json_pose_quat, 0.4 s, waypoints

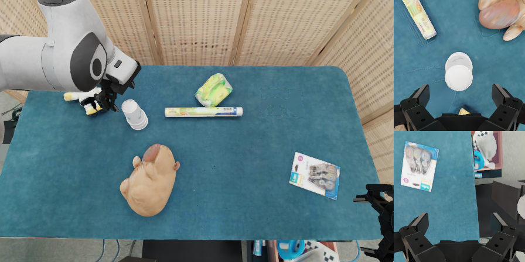R 311 -328 305, 1 0 -100, -100 0 -1, 85. L 608 281 199, -1 0 -100, -94 34 0, 85. Camera 295 13 768, 37 4 -93, 11 -99 0
{"right": {"position": [0.311, -0.328, 0.305], "rotation": [0.002, -0.706, 0.708, -0.004], "gripper": 0.085}, "left": {"position": [0.608, 0.281, 0.199], "rotation": [0.004, 0.576, -0.818, 0.000], "gripper": 0.085}}

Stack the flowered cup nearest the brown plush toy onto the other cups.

{"done": true}
